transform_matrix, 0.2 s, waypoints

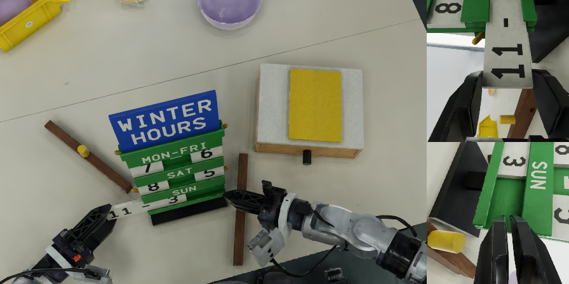R 246 -63 93, 52 79 -33, 31 19 93, 6. L 270 142 81, 55 -82 -13, -19 3 -98, 42. Camera 77 9 939, 30 -8 -95, -24 -97 0
right matrix: -0.797 0.312 0.518 0.246 0.586 0.189 0.788 -0.063 0.148 0.931 -0.333 0.093; gripper: 0.006
left matrix: -0.810 -0.192 0.554 0.270 -0.569 0.031 -0.822 0.142 0.140 -0.981 -0.134 0.081; gripper: 0.042

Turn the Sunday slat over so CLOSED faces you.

right matrix: -0.770 0.473 0.428 0.237 0.526 0.092 0.845 -0.043 0.360 0.876 -0.320 0.104; gripper: 0.011
left matrix: -0.804 -0.195 0.561 0.270 -0.576 0.026 -0.817 0.182 0.144 -0.981 -0.133 0.081; gripper: 0.000
